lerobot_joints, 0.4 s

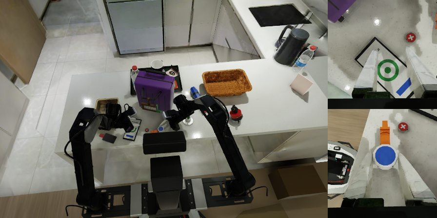R joints 25 144 -89 16 51 -70, 352 -4 43, -18 79 -58, 98 22 0, 35. L joints -15 122 -52 -16 -28 42, 390 147 78, 34 -60 -72, -89 -44 -6, 40. Camera -155 9 1018, 55 -3 -83, -9 -100 -2
{"right_j1.pos": 25.5, "right_j2.pos": 144.3, "right_j3.pos": -88.7, "right_j4.pos": 16.2, "right_j5.pos": 50.7, "right_j6.pos": -70.0, "right_grip.pos": 36, "left_j1.pos": -15.4, "left_j2.pos": 122.1, "left_j3.pos": -52.4, "left_j4.pos": -16.0, "left_j5.pos": -28.0, "left_j6.pos": 41.8, "left_grip.pos": 40}

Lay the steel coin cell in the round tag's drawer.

{"right_j1.pos": 25.5, "right_j2.pos": 144.3, "right_j3.pos": -88.7, "right_j4.pos": 16.2, "right_j5.pos": 50.7, "right_j6.pos": -70.0, "right_grip.pos": 0, "left_j1.pos": -20.2, "left_j2.pos": 126.9, "left_j3.pos": -49.7, "left_j4.pos": -21.8, "left_j5.pos": -31.1, "left_j6.pos": 41.0, "left_grip.pos": 41}
